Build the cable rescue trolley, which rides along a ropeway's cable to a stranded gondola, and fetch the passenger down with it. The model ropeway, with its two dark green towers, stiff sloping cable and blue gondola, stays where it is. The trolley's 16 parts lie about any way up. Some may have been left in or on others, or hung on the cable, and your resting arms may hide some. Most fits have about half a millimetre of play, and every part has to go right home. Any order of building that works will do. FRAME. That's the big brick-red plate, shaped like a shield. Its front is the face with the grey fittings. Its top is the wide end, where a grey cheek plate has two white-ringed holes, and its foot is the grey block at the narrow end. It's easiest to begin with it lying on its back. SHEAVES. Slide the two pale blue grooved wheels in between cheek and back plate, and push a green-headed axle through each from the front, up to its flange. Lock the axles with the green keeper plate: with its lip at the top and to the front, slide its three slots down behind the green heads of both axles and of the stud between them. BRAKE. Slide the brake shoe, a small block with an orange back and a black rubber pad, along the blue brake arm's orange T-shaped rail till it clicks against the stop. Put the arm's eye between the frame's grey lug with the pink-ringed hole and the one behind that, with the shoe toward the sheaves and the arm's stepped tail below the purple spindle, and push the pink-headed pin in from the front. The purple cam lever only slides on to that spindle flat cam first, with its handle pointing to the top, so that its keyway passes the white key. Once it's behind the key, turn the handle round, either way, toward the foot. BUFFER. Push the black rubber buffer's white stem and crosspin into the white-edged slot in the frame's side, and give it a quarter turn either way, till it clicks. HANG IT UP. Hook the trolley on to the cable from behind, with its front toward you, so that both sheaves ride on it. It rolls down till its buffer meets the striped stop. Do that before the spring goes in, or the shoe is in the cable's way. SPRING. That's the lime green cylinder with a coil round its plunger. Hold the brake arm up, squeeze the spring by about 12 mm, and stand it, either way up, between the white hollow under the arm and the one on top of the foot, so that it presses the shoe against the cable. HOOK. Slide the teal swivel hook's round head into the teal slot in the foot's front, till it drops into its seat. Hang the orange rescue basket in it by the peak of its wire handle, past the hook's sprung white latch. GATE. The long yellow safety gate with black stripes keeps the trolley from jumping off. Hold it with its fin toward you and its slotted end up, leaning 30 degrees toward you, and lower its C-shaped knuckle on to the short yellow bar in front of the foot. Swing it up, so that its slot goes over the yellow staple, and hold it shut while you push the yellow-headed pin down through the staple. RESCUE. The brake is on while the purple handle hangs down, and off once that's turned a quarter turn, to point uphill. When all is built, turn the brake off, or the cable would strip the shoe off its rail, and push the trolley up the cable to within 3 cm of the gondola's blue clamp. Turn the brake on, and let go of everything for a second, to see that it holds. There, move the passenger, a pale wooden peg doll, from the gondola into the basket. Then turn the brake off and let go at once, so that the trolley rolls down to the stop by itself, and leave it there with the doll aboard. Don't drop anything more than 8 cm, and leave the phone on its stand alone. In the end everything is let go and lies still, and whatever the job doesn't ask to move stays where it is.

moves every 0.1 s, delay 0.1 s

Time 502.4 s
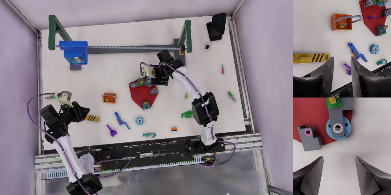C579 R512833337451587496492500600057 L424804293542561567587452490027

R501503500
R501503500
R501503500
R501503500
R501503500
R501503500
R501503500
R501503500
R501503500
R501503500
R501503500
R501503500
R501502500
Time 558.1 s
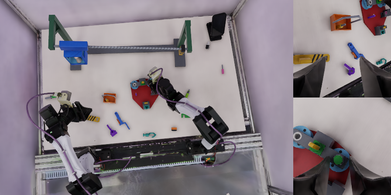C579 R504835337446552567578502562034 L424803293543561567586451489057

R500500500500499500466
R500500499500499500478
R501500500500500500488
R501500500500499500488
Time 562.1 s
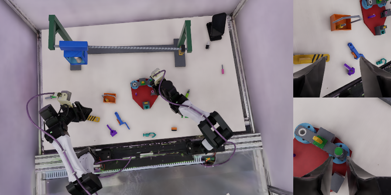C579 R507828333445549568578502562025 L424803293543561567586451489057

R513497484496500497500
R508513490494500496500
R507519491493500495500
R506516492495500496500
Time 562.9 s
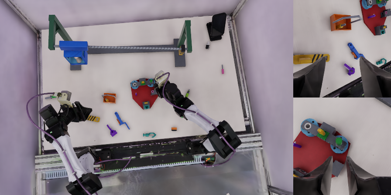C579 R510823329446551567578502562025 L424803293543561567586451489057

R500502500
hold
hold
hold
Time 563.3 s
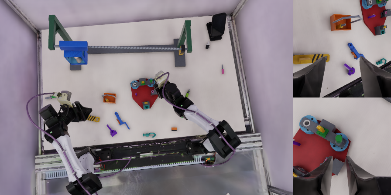C579 R510825328446552566578502562025 L424803293543561567586451489057

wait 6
R499498501
hold
hold
hold
hold
hold
L493504503498506505481
L485508507496512510481
L478512510494517515486
L476517509492520517500
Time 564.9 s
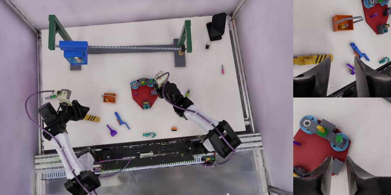C579 R510825328446552566578502562025 L421804295544563564588454485039

L477518505492522519500
L478518503492523519500
L478518502491524519500
L479519502491525519500
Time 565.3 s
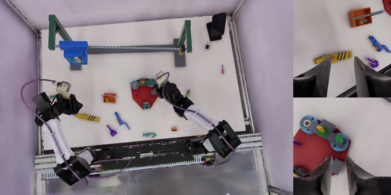C579 R510825328446552566578502562025 L412807300542574553591468472038

L479519501490525519500
L479519501490525519500
L478518501489525519500
L478517501489525518500
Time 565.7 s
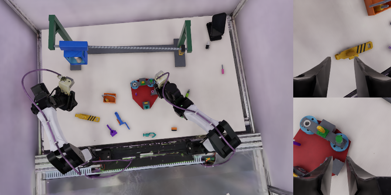C579 R510824328446552566578502562025 L405812304538584540587482455038

L477518501489524518500
L477518500488524518500
L477517499488524518500
L477516500488525518500
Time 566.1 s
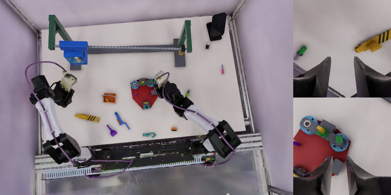C579 R510824328446552566578502562025 L397816308528592528579494439038

L476516501488525518500
L476516501487525518500
L476516501487524519500
L476516501487524519500
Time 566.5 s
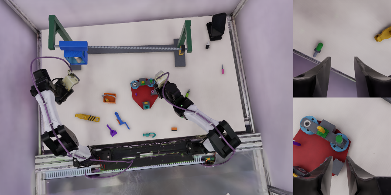C579 R510824328446552566578502562025 L389820311516597517565502424038

L475516502487524519500
L472514505488525519500
L473514506489523518500
L476512506490522517500
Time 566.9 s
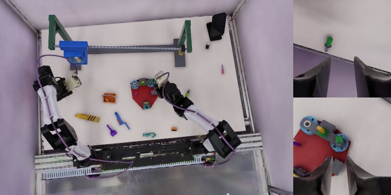C579 R510824328446552566578502562025 L381825313500600504545504411038

L479509506491519515500
L486506504493514511500
L489506503493512509500
L491506502494511508500
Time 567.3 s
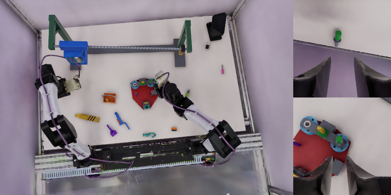C579 R510824328446552566578502562025 L376826314490600501534505406038

L491507502494511508500
L492508502493510507500
L493510501492510507500
L494512499492510507500
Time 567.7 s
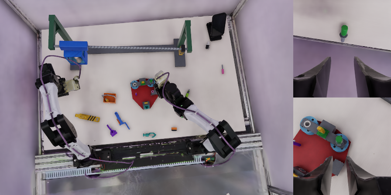C579 R510824328446552566578502562025 L373826316484599502527506404038

L496510499493508505500
L498508497494506504500
L501509494493504502500
L502510493493504501500
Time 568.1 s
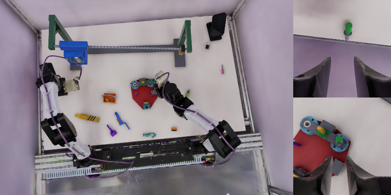C579 R510824328446552566578502562025 L371827318480598502522506403038

L503510493493503501500
L503510493493503501500
L504509493493503500500
L504507493495502500500
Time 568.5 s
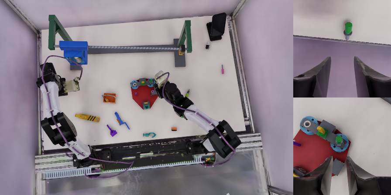C579 R510824328446552566578502562025 L371828318479598500520504402038

L502503495497501500500
L501501496
L500499498
L501499499
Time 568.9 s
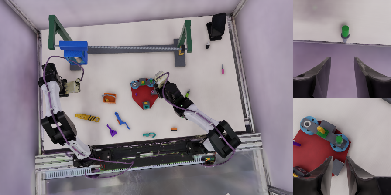C579 R510824328446552566578502562025 L371829317478598497519502402038

hold
L498513497499500505492
L496524496498500509492
L494531497498499513494
L491524504501499513500
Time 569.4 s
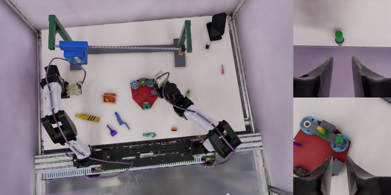C579 R510824328446552566578502562025 L372835313475596491517495402031

L487519509504498511500
L486515509505497508500
L487513508505497506500
L489512506505497504500
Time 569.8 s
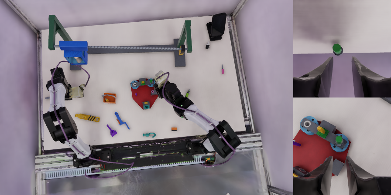C579 R510824328446552566578502562025 L371841314468594492516497401031

L490511505504497503500
L491510504504497503500
L492507504503497503500
L492508503503497502500
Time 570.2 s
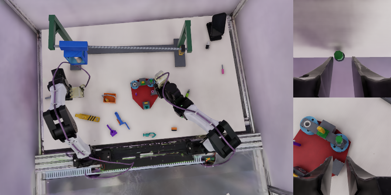C579 R510824328446552566578502562025 L370844314466594492516498401031

L492508503503497502500
L492508503503498502500
L492507502502498502500
L493504501502497502500
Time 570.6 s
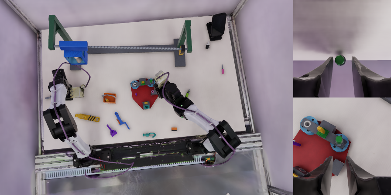C579 R510824328446552566578502562025 L370846314466594493516498401031

L493502502502497502500
L493501501502497501500
L493501502503498501500
L494501501502498501500
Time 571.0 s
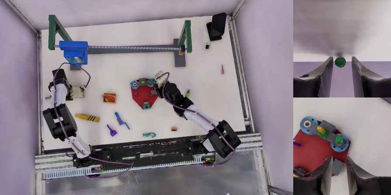C579 R510824328446552566578502562025 L369847314465594493516498401031

L495500501502498501500
L498500501
hold
hold
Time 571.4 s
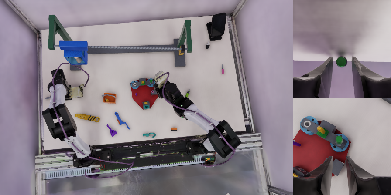C579 R510824328446552566578502562025 L368847315465593494518500402031

hold
hold
hold
L500499500500500500469
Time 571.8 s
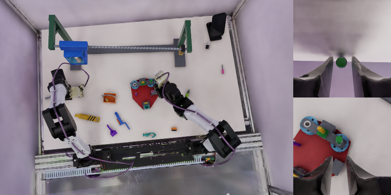C579 R510824328446552566578502562025 L368847315465593494518500402031

L500499500500500500469
L500499500500500500481
L500499500500500500487
L500499500500500500487
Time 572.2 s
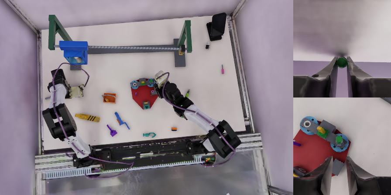C579 R510824328446552566578502562025 L368847315465593494518500402014

L500499501500500500487
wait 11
L501486499
L502471499500500499490
L503457498
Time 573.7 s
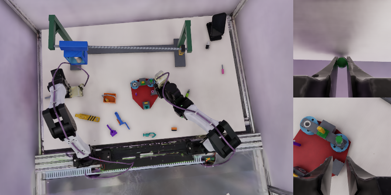C579 R510824328446552566578502562025 L368845316465593494519501402014

L513450496502500494490
L523446493504500489490
L527451492505500487490
L534456491506499483490
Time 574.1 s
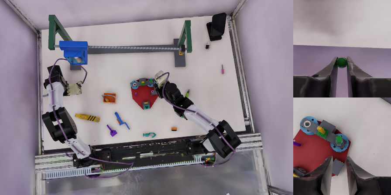C579 R510824328446552566578502562025 L370833316469595496519502402014

L539461490505499479490
L539467489505499479490
L541464490506499478490
L544461489506499477490
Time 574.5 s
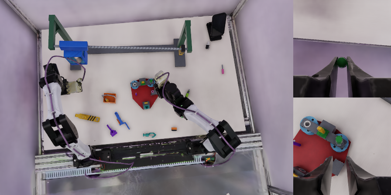C579 R510824328446552566578502562025 L376825315482598499521503402014

L540463490506499479490
L542461490507499478490
L545461488507499476490
L543464489506499478490
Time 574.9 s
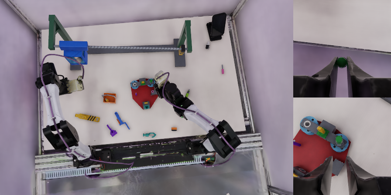C579 R510824328446552566578502562025 L385815315500600505523505403014

L546463490507499477490
L549463490507499476490
L546467491506499478490
L552471495507499478490
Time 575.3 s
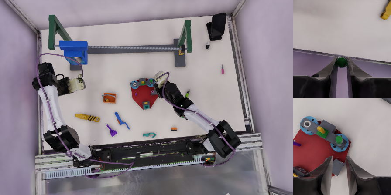C579 R510824328446552566578502562025 L393808314515598509525505403014

L557477497507499478490
L556482499506500479490
L560488502506500480490
L560495503505499481490
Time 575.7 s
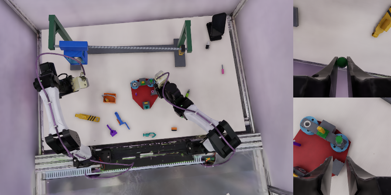C579 R510824328446552566578502562025 L404803315529595514528506404014

L562500505505499481490
L549497506506499484490
L547496510508499484490
L548495511508498484490
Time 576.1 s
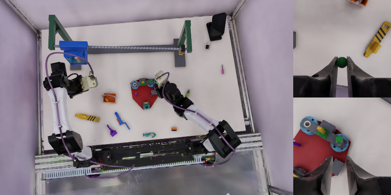C579 R510824328446552566578502562025 L418806316541590515529502404014

L556497512508499483490
L548494510508500485490
L548494511508499485490
L548494511509498484490
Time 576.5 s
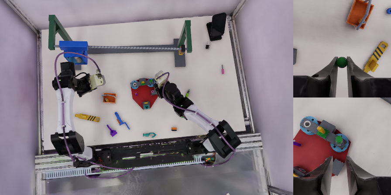C579 R510824328446552566578502562025 L429808318547586517530502405014

L555495512509499482490
L547492509508500484490
L547490512509500484490
L547491513509499483490
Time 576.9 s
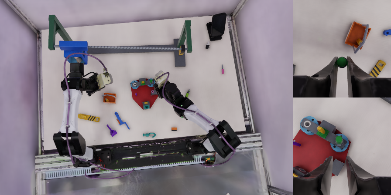C579 R510824328446552566578502562025 L440810321554582521533502405014

L555493512509500482490
L547491509508501484490
L547488511509501483490
L548487513509500483490
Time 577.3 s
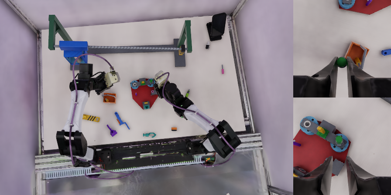C579 R510824328446552566578502562025 L452813325561575525535502406014

L555490512509501481490
L547488509508502484490
R514495498497502503500 L545488510508502483490
R528490496494504505500 L545489512508501483490
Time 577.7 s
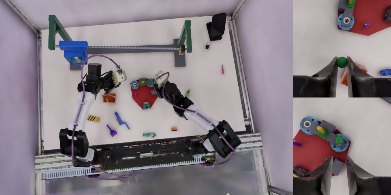C579 R510824328446552566578502562025 L463814328567568529537502407014

R540486493491505507500 L552493511508502482490
R536488489492504506500 L547494507507503484490
R535495482489503506500 L541497508506503485490
R535502478485502505500 L535500508505503487490
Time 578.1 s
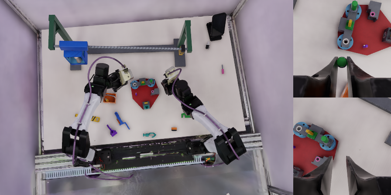C579 R521816331448548570582508556025 L473814330573561532539503408014

R541504476482503506500 L535504507505503487490
R534504479485502505500 L531503503504504489490
R531502477485501506500 L523504500504504491490
R530501476485501507500 L516504500504504492490
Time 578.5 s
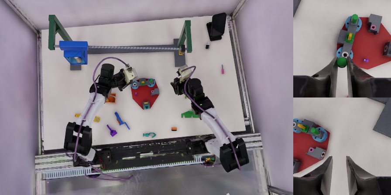C579 R534813329449552569585518549025 L480818333576555534540502408014

R535498476484502508500 L512508498504504494490
R528495480487502507500 L511508496503505494490
R525492480487500508500 L511506495503505495490
R525489481487500509500 L511502496503505495490
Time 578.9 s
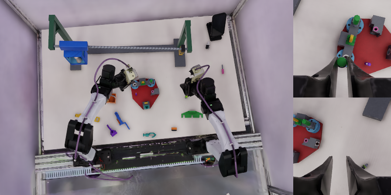C579 R545812327451556567587527542025 L481821334576554535541502409014

R532487481486501510500 L511501495503505495490
R526489482489500508500 L510501495503505495490
R519490480490497507500 L510502494502506495490
R513493479491496507500 L510502494502506495490
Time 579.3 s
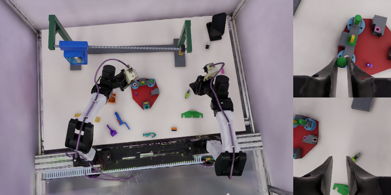C579 R556808326452559565587537531025 L481822334577553536541503409014

R513493481491496506500 L510501494502506496490
R513494484492497506500 L510500493502505496490
R508496485493497505500 L509499493503505496490
R505499485493496505500 L509499493503505496490
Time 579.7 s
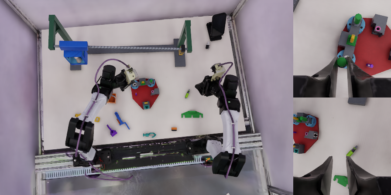C579 R563804323450560563586542528025 L481823334577553536541502409014

R503500486494496505500 L509499493502505496490
R502499488495496505500 L510498494503505496490
R500499490495497505500 L510498494503505496490
R497499490496496504500 L509501494502505496490
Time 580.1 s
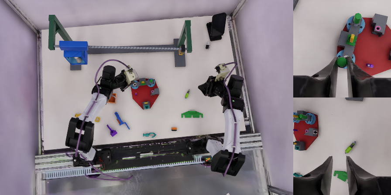C579 R566804322450561561586545525025 L481824334577553536540502409014

R495499492497496504500 L507503496502504497490
R494500492498496503500 L504502499501503498490
R494500493498497503500 L502502500
R495500493498497503500 L501502499
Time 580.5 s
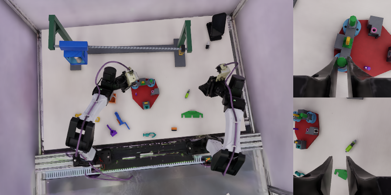C579 R566804321449561560585546525025 L483825333580550534538503407014

R495500493498497503500
R495500494498497503500
R497500496
R498500498
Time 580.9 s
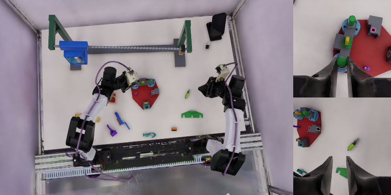C579 R565804320446561558584548526025 L483825332580550533537502407014

hold
hold
hold
hold
